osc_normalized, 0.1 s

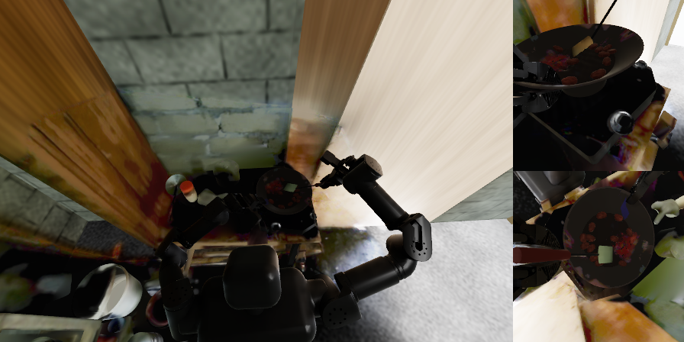R 480 -383 336, 28 31 -91, 79 -62 4, 17. L 488 -82 194, 35 -62 -70, -34 62 -71, 6. Camera -65 -17 1179, 62 -4 -78, -10 -99 -3

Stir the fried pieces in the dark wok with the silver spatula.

[-0.034, -0.020, 0.001, 0.000, 0.000, 0.000, 1.00, 0.000, 0.000, 0.000, 0.000, 0.000, 0.000, 1.00]
